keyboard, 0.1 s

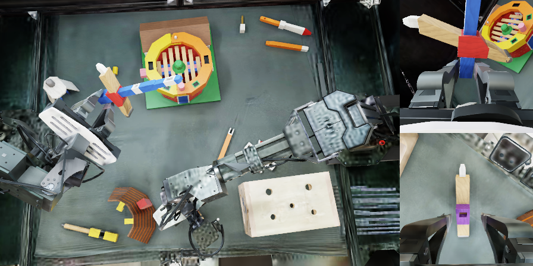R -25 859 0, 12 98 -18, -81 -1 -58, 44. L -186 606 210, 15 48 87, 57 67 -47, 19. Camera 901, 0 97 23, 100 0 0

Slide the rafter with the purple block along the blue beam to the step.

R> f2 L> x19
